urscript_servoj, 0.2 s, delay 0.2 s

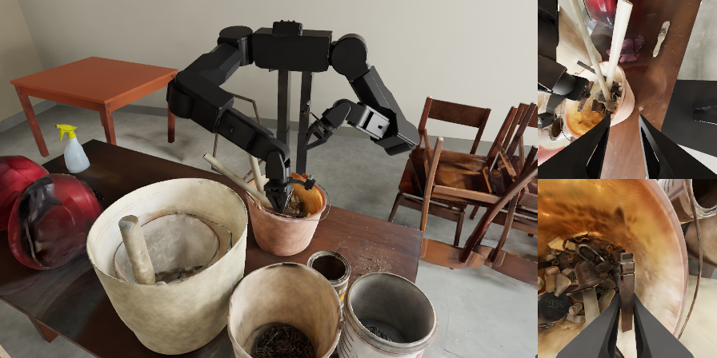R joints -81 6 112 -83 -67 -1 57, 457 63 154, 28 12 -95, 96 -8 27, 17. L joints 4 -37 -19 141 38 -37 -72, 237 100 256, 42 -60 -68, -90 -18 -40, 40. Camera 1219 214 798, -80 -20 -56, -24 97 0
servoj([-1.4175, 0.1123, 1.9595, -1.4481, -1.1623, -0.0189, 1.0024]) # right
rq_move(212) # right
servoj([0.0623, -0.6457, -0.3258, 2.4676, 0.6609, -0.6440, -1.2613]) # left
rq_move(153) # left

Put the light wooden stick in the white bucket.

servoj([-1.5988, 0.2553, 1.8513, -1.7474, -1.1762, -0.0703, 1.1439]) # right
rq_move(255) # right
rq_move(152) # left
